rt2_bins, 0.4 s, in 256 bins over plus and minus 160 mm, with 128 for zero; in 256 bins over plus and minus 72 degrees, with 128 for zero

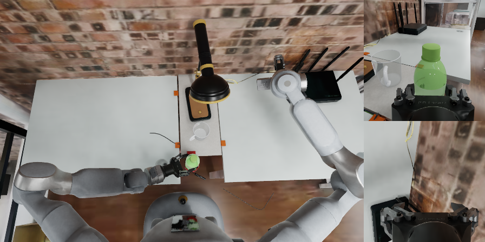R 669 -438 284, 62 -31 -72, 78 17 60, 101. L 313 -59 75, 30 -85 -43, -94 -34 1, 61. Camera 168 5 1148, 31 -1 -95, -4 -100 0

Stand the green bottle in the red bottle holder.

0 128 128 128 128 128 128 2 128 128 128 128 128 128 40
